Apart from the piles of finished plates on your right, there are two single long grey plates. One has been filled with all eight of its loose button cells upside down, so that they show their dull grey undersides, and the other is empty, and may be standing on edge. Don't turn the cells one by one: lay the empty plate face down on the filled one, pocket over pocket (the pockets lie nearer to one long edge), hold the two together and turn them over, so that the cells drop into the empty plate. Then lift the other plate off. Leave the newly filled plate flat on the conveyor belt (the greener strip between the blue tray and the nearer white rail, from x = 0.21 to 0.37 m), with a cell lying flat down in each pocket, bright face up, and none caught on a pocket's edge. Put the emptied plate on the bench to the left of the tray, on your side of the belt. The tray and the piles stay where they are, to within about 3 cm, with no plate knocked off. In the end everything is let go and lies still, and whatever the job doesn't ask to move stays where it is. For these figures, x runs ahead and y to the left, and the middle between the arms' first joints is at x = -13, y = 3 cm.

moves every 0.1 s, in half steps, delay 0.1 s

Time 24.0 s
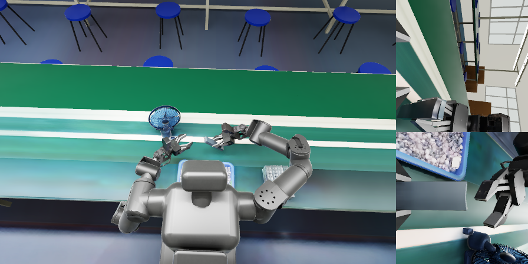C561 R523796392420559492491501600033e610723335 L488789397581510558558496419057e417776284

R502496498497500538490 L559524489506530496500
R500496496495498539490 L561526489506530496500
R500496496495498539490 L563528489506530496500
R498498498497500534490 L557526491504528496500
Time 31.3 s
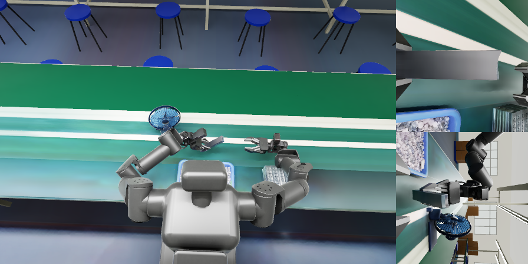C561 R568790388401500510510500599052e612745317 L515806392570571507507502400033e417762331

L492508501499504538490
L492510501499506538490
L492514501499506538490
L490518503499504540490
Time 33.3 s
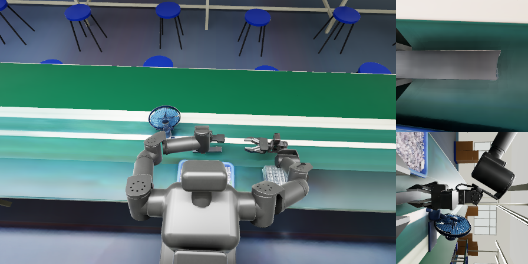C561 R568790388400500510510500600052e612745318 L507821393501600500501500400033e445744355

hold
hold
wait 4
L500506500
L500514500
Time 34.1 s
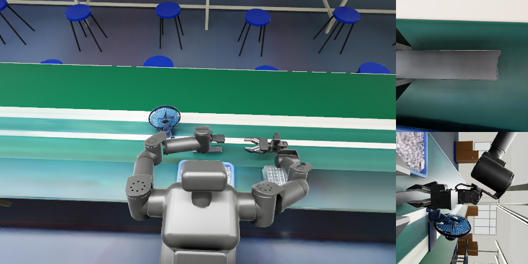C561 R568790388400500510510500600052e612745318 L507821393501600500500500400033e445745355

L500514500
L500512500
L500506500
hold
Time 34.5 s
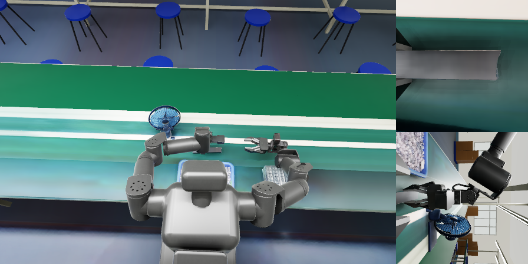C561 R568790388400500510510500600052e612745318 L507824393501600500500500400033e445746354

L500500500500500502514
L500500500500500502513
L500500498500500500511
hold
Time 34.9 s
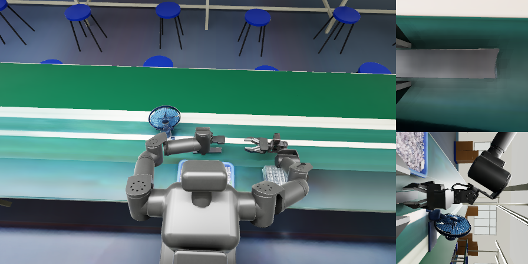C561 R568790388400500510510500600052e612745318 L508824392500600500500500400043e446746354

hold
hold
hold
L508492501
L518486501
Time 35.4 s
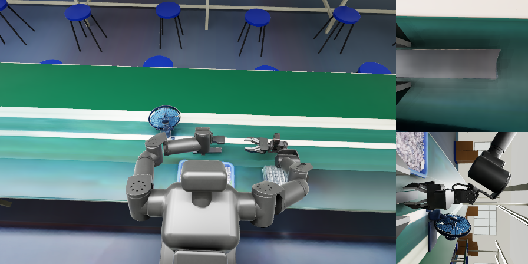C561 R568790388400500510510500600052e612745318 L507824393500600500500500400044e446746354

L522486500
L520492500
L516498501
L518498499
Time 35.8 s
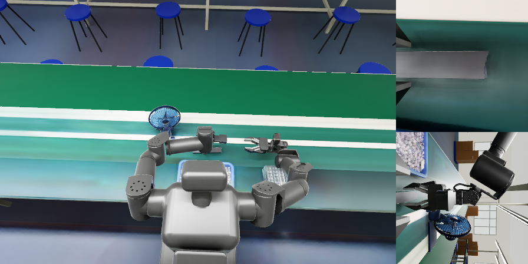C561 R568790388400500510510500600052e612745318 L511822393500600501500501400044e449745354

L518498499
L512498499
L504498500
hold
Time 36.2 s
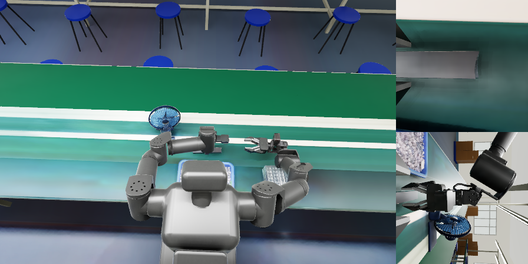C561 R568790388400500510510500600052e612745318 L513822393500600501501501400044e451745354

hold
hold
L502500498498500500460
L502500500498500500460
L502500500500500500467
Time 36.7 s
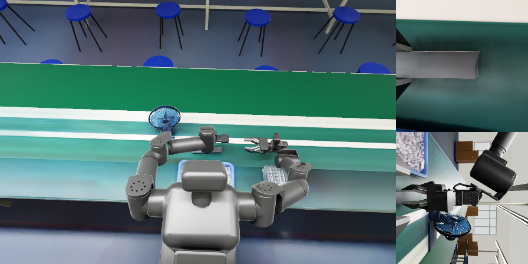C561 R568790388400500510510500600052e612745318 L513822393500600500501500400033e451744354

L502500500500500500468
L502500498500500500468
L500492500
L500486500
L498466500
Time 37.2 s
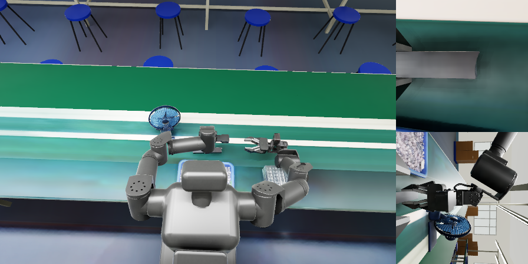C561 R568790388400500510510500600052e612745318 L514820393501600500500500400033e451743355

L492452499
L473454492
L454466482
L440482473
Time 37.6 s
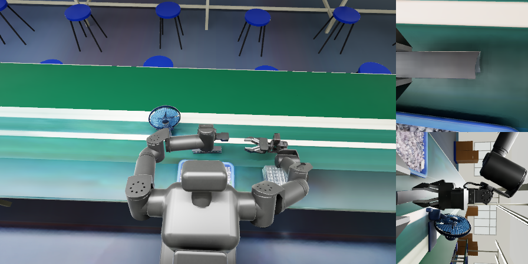C561 R568790388400500510510500600052e612745318 L510813391501600500501500400033e447740357

L442490473
L450494474
L473498484
L477498488
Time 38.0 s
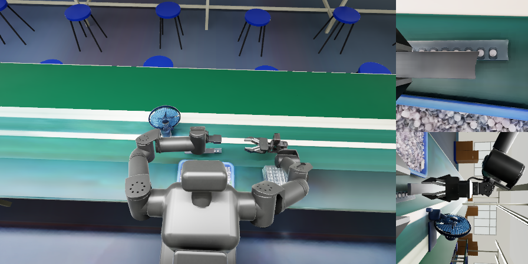C561 R568790388400500510510500600052e612745318 L500811386500600500501500400033e435740356

L475498486
L473498486
L479498490
L481496493
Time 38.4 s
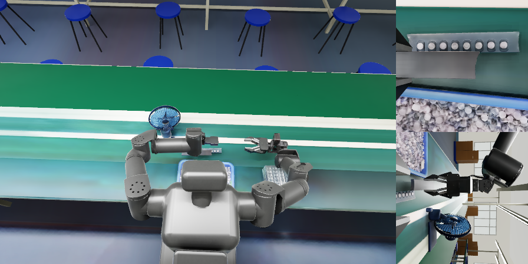C561 R568790388400500510510500600052e612745318 L495811383501600499500499400033e430739356

L484494497e489460515
L486494497e491464513
L484490503
L484496497
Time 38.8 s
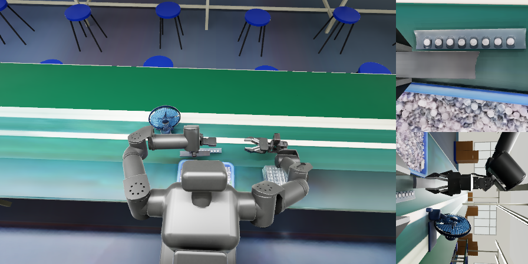C561 R568790388400500510510500600052e612745318 L493810382501600500501500400033e428735357

L490500497
L494500500
hold
hold
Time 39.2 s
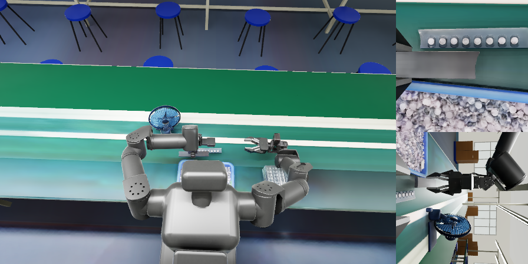C561 R568790388400500510510500600052e612745318 L492810381501600500501500400033e426734357

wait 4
L473500486500498500490
L448502472500496500490
L433500471500494502490
L459496483
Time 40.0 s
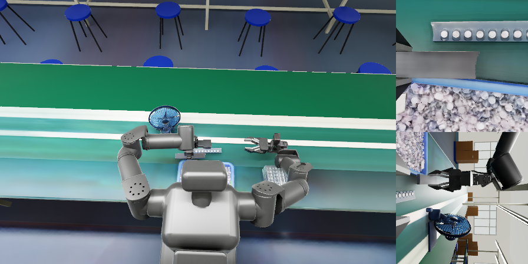C561 R568790388400500510510500600052e612745318 L485810377500600500502500400033e420732356

L459496483502496500490
L446500472500494500490
L433500467500492500490
L460500479
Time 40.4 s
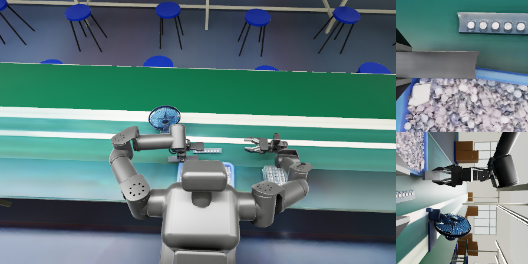C561 R568790388400500510510500600052e612745318 L474810373499600500506500400033e411730353

L460500477500496500490
L450500472500496498490
L435502465498494500490e439474465
L458502477e465472483
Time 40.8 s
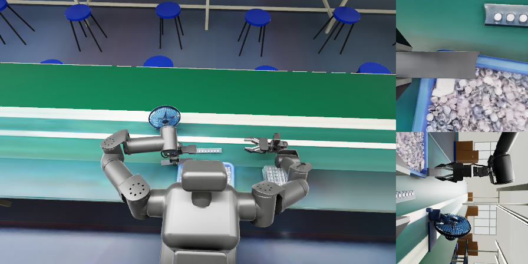C561 R568790388400500510510500600052e612745318 L464810367500600500509500400033e401728347

L458500481500496500490
L446500474502494500490
L431502465500492500490
L460502475e466470475
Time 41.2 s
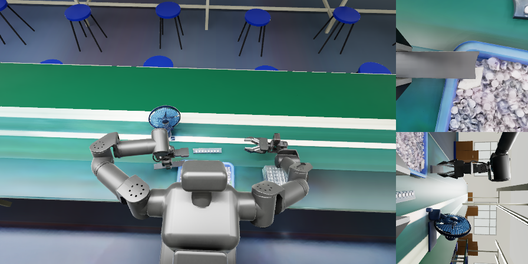C561 R568790388400500510510500600052e612745318 L454810363500600500513501401033e392724341

L458502475500496500490e470466474
L444500476500496502490
L431502467500494502490
L460502477
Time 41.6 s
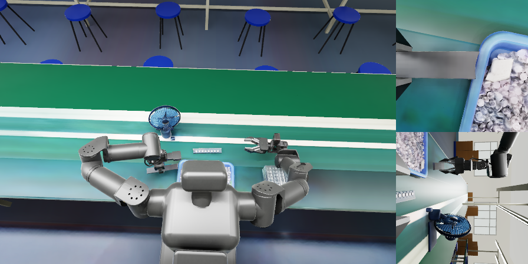C561 R568790388400500510510500600052e612745318 L443810357499600500516500401033e384718333

L466518479498496500490
L464534481
L468556480
L487570485
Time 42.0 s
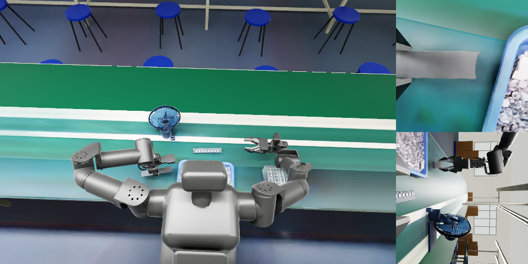C561 R568790388400500510510500600052e612745318 L436815354500600501518501402033e380718326

L495552492
L498526494
L500512500
L502510500
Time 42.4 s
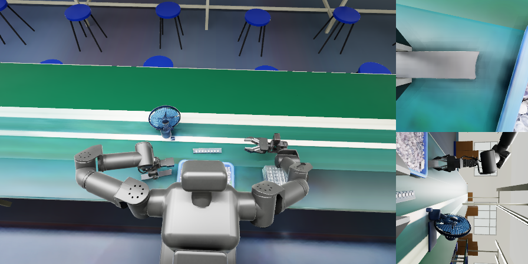C561 R568790388400500510510500600052e612745318 L435823353499600500519500402033e380720326

L502508500
L502504500
L502502500500498500520
L502502500500498500520
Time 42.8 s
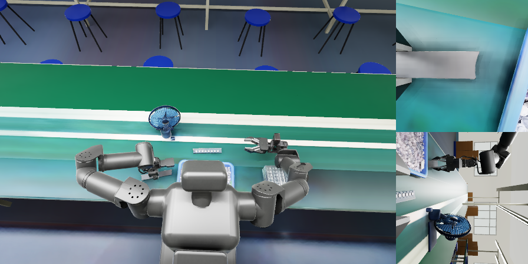C561 R568790388400500510510500600052e612745318 L435824353499600500519500402034e380721326

L500502500500500500517
L500500500500500500505
hold
hold
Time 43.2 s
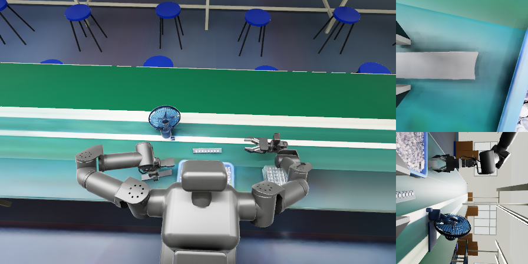C561 R568790388400500510510500600052e612745318 L435824353499600500519500402051e380721326

hold
L500470500
L500440500
L501422508
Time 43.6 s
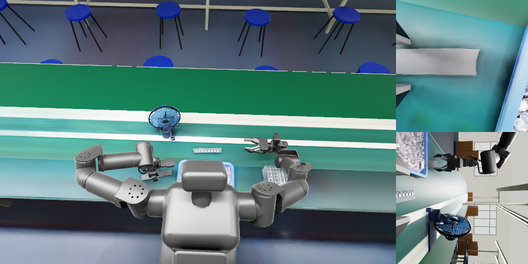C561 R568790388400500510510500600052e612745318 L435821351499600499519499402051e380720325

L501422508
L501452508
L502482506
hold
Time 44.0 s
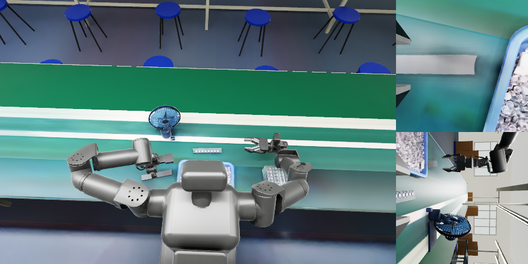C561 R568790388400500510510500600052e612745318 L435809352499600499519500402051e378715323

hold
hold
hold
hold
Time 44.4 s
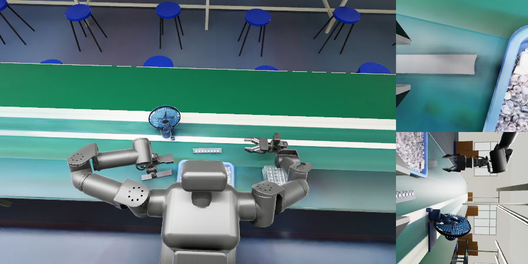C561 R568790388400500510510500600052e612745318 L435809352499600499519500402051e378715323

hold
hold
hold
hold
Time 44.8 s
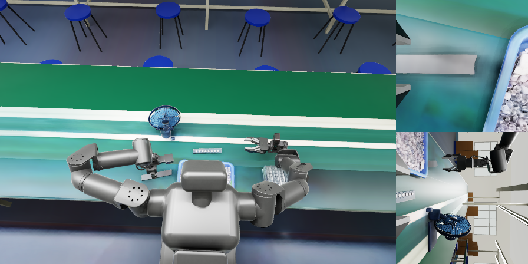C561 R568790388400500510510500600052e612745318 L435809352499600500519500402051e378715323

hold
hold
hold
hold
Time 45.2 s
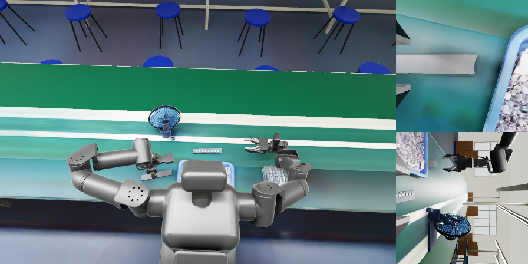C561 R568790388400500510510500600052e612745318 L435809352499600500519500402051e378715323

done
